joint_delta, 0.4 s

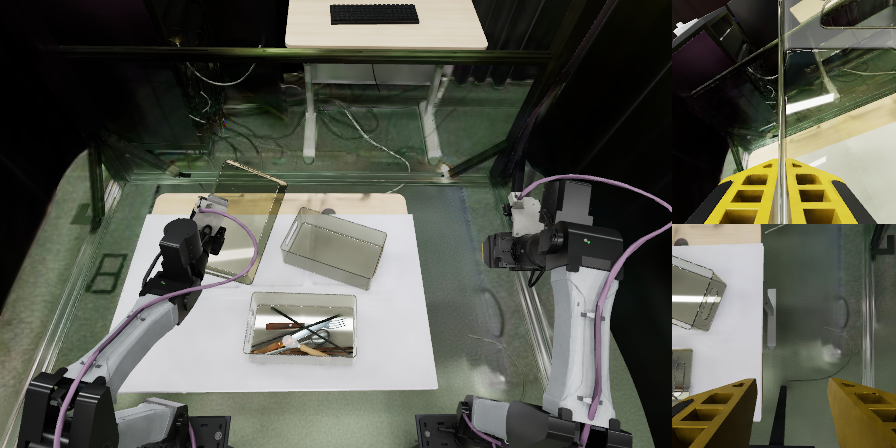R joints -13 76 97 -82 -7 -11, 277 -350 319, 49 1 -87, 1 -100 -1, 46. L joints -12 74 45 14 -15 25, 416 265 257, 97 5 -25, -7 -89 -46, 3. Camera -103 -1 959, 57 -3 -82, -1 -100 3

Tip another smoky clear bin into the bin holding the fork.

R500500500500500500501 L553565585349479296497
